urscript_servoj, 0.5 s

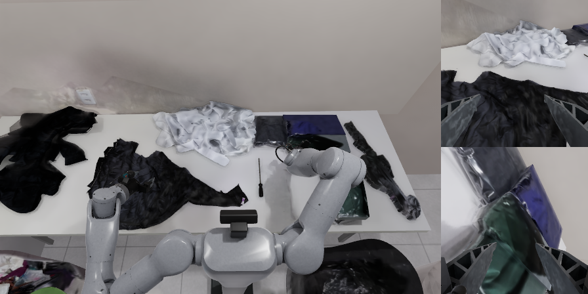R joints -135 64 93 -106 106 12 -30, 544 -347 128, 71 -32 -63, 41 -55 73, 49. L joints 151 -37 -160 -120 -57 41 -38, 353 395 206, 76 -32 -57, -38 -92 1, 83. Camera -200 39 1247, 56 1 -83, -1 -100 -2
servoj([-2.3630, 1.1236, 1.6189, -1.8524, 1.8493, 0.2049, -0.5299]) # right
rq_move(103) # right
servoj([2.6403, -0.6419, -2.7911, -2.0875, -0.9924, 0.7173, -0.6586]) # left
rq_move(0) # left

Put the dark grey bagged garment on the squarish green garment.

servoj([-2.6216, 1.3221, 1.7610, -1.4552, 1.4404, 0.2313, -0.1112]) # right
rq_move(100) # right
